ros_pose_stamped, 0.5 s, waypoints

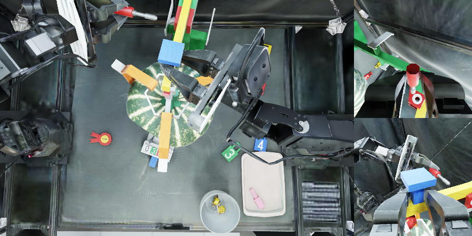R 128 11 479, 52 85 -8, 83 -53 -17, 17. L 254 111 408, 64 -63 -45, 49 -12 87, 18. Camera 0 -2 853, 9 0 -100, 1 -100 0
right_pose: {position: {x: 0.1275, y: 0.0112, z: 0.4788}, orientation: {x: -0.670, y: -0.301, z: -0.562, w: 0.381}}
right_gripper: {position: 0.0171}
left_pose: {position: {x: 0.2538, y: 0.1106, z: 0.4081}, orientation: {x: 0.736, y: 0.426, z: 0.139, w: 0.508}}
left_gripper: {position: 0.0177}

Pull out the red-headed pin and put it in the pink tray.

right_pose: {position: {x: 0.1255, y: 0.0131, z: 0.4648}, orientation: {x: -0.645, y: -0.318, z: -0.592, w: 0.364}}
right_gripper: {position: 0.0097}
left_pose: {position: {x: 0.2577, y: 0.1186, z: 0.4141}, orientation: {x: 0.726, y: 0.437, z: 0.140, w: 0.512}}
left_gripper: {position: 0.0026}
